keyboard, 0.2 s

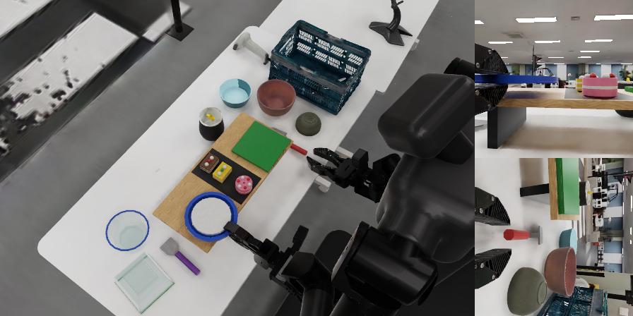R 256 1300 771, -73 26 63, 66 0 75, 31. L -26 1215 479, -80 0 60, 0 100 0, 11. Camera 1332, 0 86 51, 100 0 0

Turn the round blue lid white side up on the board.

L> a4 f14 s4 x11
